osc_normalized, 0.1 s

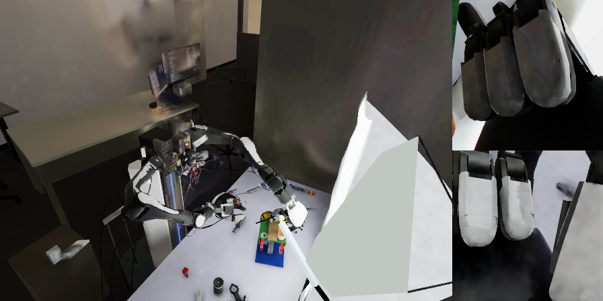R 380 -9 199, 83 27 -49, 31 -95 0, 28, tips 33 101 75, 35 48 79, 22 77 10, 38 76 -3, 52 74 -17. L 549 48 168, -36 -32 -88, 88 21 -43, 65, tips 29 -114 77, 31 -22 80, 21 -71 12, 36 -70 -1, 51 -70 -13. Camera 782 -809 1092, -45 72 -53, 85 53 0

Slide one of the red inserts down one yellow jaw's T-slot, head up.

[0.000, 0.000, 0.000, 0.000, 0.000, 0.000, 0.30, 0.000, 0.000, 0.000, 0.000, 0.000, 0.000, 0.000, 0.000, 0.000, 0.000, 0.000, 0.000, 0.000, 0.000, 0.000, -0.008, 0.003, 0.001, 0.000, 0.000, 0.000, -0.50, 0.000, 0.000, 0.000, 0.000, 0.000, 0.000, 0.000, 0.000, 0.000, 0.000, 0.000, 0.000, 0.000, 0.000, 0.000]
